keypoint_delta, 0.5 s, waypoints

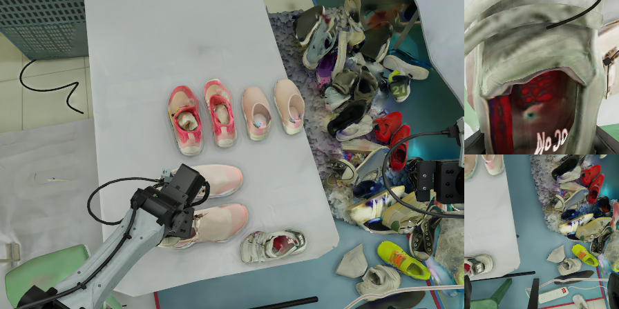R 370 633 206, -4 88 47, 100 1 7, 98. L -152 869 165, -16 98 14, 98 18 -12, 65. Camera 1052, 0 93 36, 100 0 0

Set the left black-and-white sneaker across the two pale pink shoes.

R500500500500499500500499500 L514510515474494533494493497
